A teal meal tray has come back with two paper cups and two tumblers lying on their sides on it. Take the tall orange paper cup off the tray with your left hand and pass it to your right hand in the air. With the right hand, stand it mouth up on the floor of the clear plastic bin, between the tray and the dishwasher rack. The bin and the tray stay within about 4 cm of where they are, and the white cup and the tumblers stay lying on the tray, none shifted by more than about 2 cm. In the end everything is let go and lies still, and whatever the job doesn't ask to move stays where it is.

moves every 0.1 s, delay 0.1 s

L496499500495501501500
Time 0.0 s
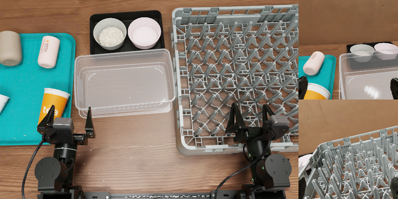C571 R569678304497508600596526501094 L446677304500505600600508499093

R500499500 L492499500491501501500
L485493499481504502500
L483479498477509502500
L481477500474513503500
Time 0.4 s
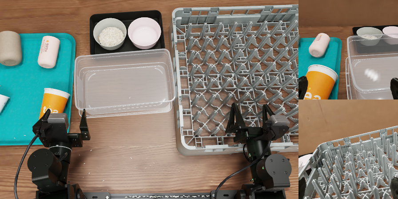C571 R569678304497508600596526501094 L437683302494534594600506504093

L485481502474518503500
L480490503473518506500
L473495505473517509500
L469501506473516511500
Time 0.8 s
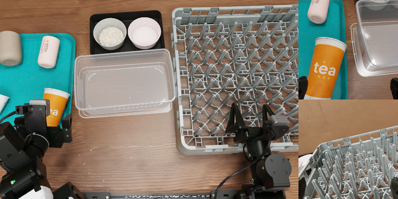C571 R569678304497508600596526501094 L430685300506570571600499492093

L466507506471515511500
L466514504471513511500
L467517504470512512500
L473512504477510511500
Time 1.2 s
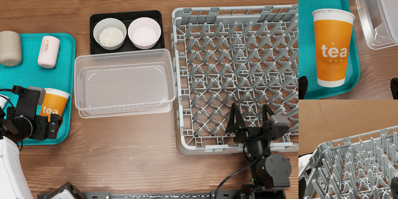C571 R569678304497508600596526501094 L422694300512592537598495480093

L478507505484507510500
L484499504493504507500
L488494506499502505500
L492492507502501503500
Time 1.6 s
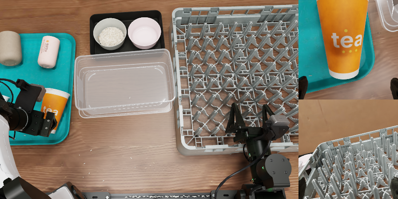C571 R569678304497509600596526501094 L417697300508597522597498475093

L494492507502501502500
L496492507502501502500
L496492508503501502500
R500498500 L496492507503501501500
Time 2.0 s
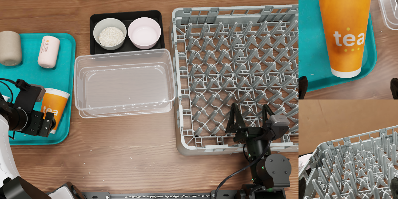C571 R569678304497509600596526501094 L417697299507597521597499475093

L496492507503501501500
R500498500 L497492508503501501500
R500498500 L497492508503501501500
R500498500 L497492508503501501500
R500497500 L497492508503501501500
R500497500 L496492508503501501500
R500497500 L496492508503501501500
R500497500 L497492508503501501500
R500497500 L497492508503501501500
R500497500 L499513510501499501500
R500497500 L501534511499498500500
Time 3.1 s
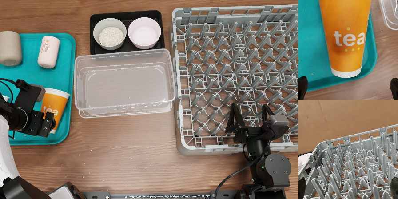C571 R569678304497509600596526501094 L417698300506597522597500475093

R500497500 L505547509497497499500
R500497500 L508549504496495497500
R500497500 L505538506498496498500
R500497500 L504531505498497498500
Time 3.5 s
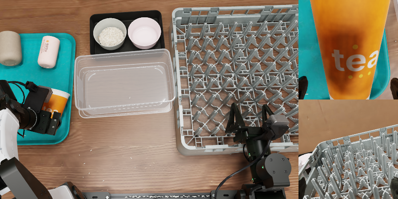C571 R569678304497509600596526501094 L417713304505598522597500477093

R500497500 L504523504
R500497499 L504518504
R500498499 L503512503
R500497499 L503508502
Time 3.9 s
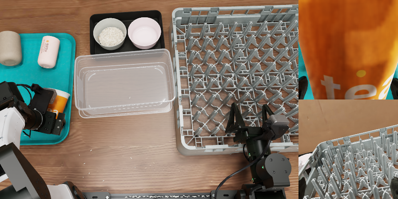C571 R569678304497509600596526501094 L418719305505598520598499478093

R500498500 L500500505502499500500
R500498500 L498494509504499500500
L498493508504499500495
L498494508504499500495
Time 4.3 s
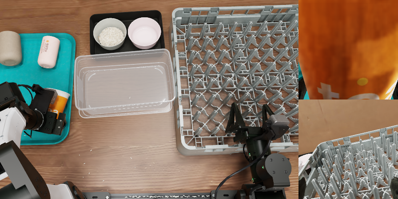C571 R569678304497509600596526501094 L418720305505598520598500478091

L499494508504499500494
L499494508504499500494
L499494507504499500494
L499494507504499500494
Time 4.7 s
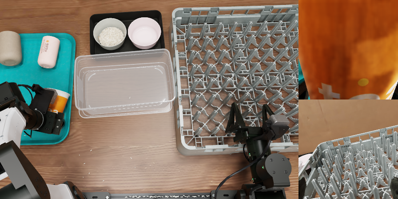C571 R569678304497509600596526501094 L418720305505598521598500478082

L499494507503500500494
L499494507503500500494
L499494507503499500494
L499494507503499500494
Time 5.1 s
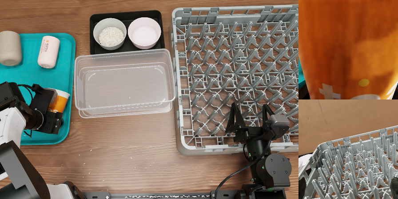C571 R569678304497509600596526501094 L418720305505598521598500478073

L499494507503499500494
L499494507503499500494
L499494507503500500494
L499494507503500500495
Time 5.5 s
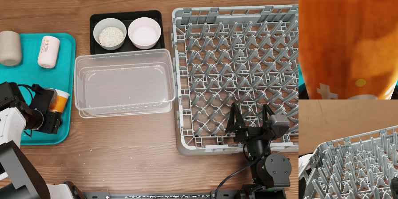C571 R569678304497509600596526501094 L418720305505598521598500479068

L499494507503500500495
R494494500500499500500 L496477511506500502507
R488488501500498500500 L493460516509500503500
R471479504500490499500 L494439517510500504500
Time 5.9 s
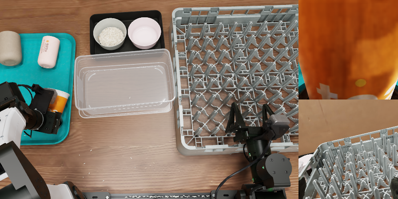C571 R566675305494508599596526503094 L418717304505598520598499479068

R460473507499484499500 L495426517509500503500
R452474510498475498500 L500421514513505500500
R446477510498469497500 L503421514517510498500
R440483508498462496500 L515428516523518495500
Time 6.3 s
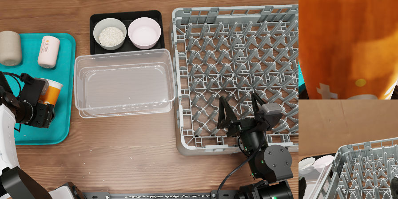C571 R553665309474508596594526523094 L419695306506596526597500476068

R436486506498458495500 L521433518528524493500
R435488504499456495500 L537450518529529490500
R435489502500454495500 L549462519529532488500
R435490500500454495500 L556468520530533488500
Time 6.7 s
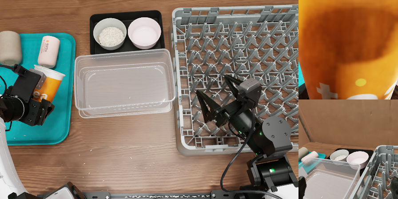C571 R537660314442512581580525554094 L425682309519588543591500459068

R435490498501454496500 L560471520531533487500
R433489497502456497500 L564474519530532487500
R429488496503457497500 L565474518529531486500
R432492496503466498500 L566480517526530485500
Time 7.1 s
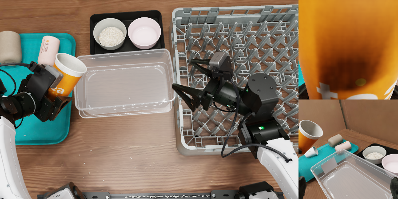C571 R515657321412517544547525584094 L443674317546568557572509431068

R438497496502475499500 L565485516523528484500
R454502495501486499500 L563494514518527484500
R468503497501493499500 L561502513514526483500
R482502497502497499500 L548505508509520486500
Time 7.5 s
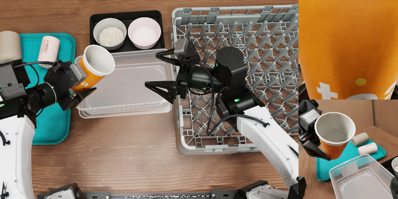C571 R499656321405517525529524593094 L462672324569546556551524418068

R490502498 L536503501504515488500
R494503498 L517494499504507493500
R495503498 L505488501504502498500
R495503497 L501491500
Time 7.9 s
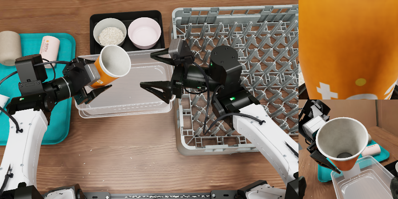C571 R497656321405517525528524593094 L469673326576539552545526414068

R495503497 L501491499
R495503497 L501491499
R495503497 L501491499
R495503497 L502491499
R496503498 L502491499
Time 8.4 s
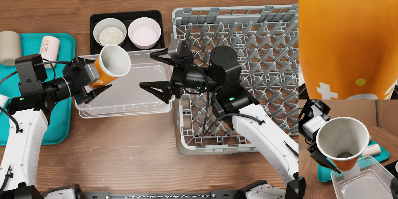C571 R497656321405517524528523593094 L469672326576539552545526415068

R498503499 L501492499
R499503500 L501493500
R500502500 L501493500
L501493500
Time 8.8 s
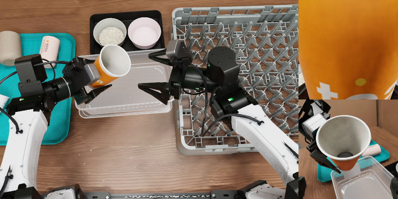C571 R496656321405517525528522593094 L469672326576539552545526415068

L501493500
L501493500
L501493500
L501493500
L501494500
L501495501
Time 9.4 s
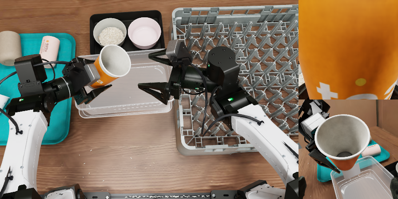C571 R496656321405517525528522593094 L469671325576539552545527415068

L501496501
L501497501
L500497501
L500497501
L500497501
L501498501
L501498501
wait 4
R491500499500500498500 L500499500
R482499498500500497500
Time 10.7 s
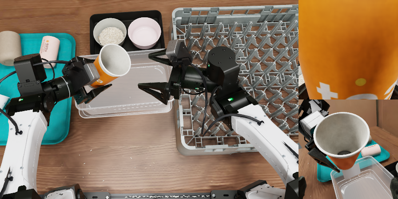C571 R496657320405518524528523593094 L469671325576538552545527415068

R469494501502501496500
R461490505504502496500
R459492510504503498500
R460497515503504500500
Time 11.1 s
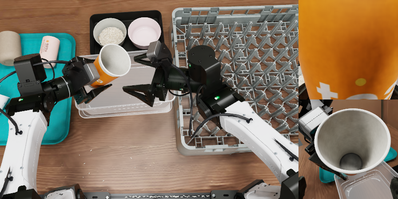C571 R483656319405523522527522594094 L469671325577538552545527415068

R467501516502504500500
R472500515501504501500
R480496511501503502500
R485493509501503502500
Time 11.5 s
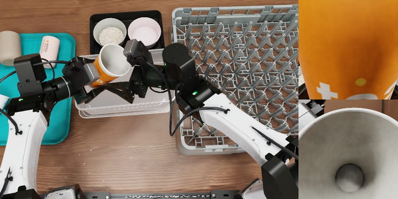C571 R473660323406524524529520594094 L469671325577538552545527415068

R490492507
R493492506
R497493505
R500494505
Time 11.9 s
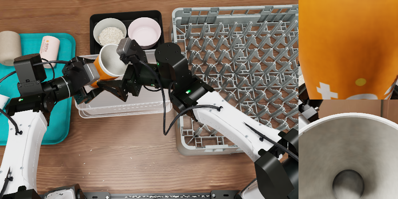C571 R470660324406525525530520593094 L469671325577538552545527415068

R500493504500500502495
R500492504500500502495
R500492504500500502494
R500492504500500502494
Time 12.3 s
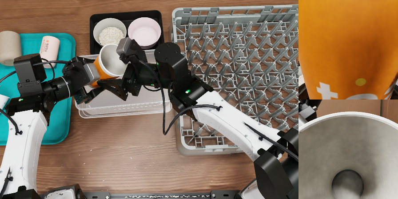C571 R470660324406524525530520593088 L469671325577538552545527415068

R500493504500500502494
R500494504500500502494
R501494503500500502494
R501493503500500502494
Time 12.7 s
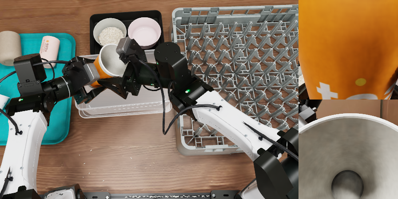C571 R470660324406524525530520593080 L469671325577538552545527415068

R501493503500500502494
R501493503500500502495
R501493503500500502495
R501493503500500502507
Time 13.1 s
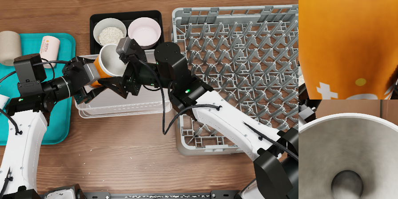C571 R470660324406524525530519593079 L469671325577538552545527415068

R501493503
R500493503
R500494502
R499494501
R499494501
R499494501
R499494501
R499494501
R500494500
R500494500
R500495500
R500494500
R500495500
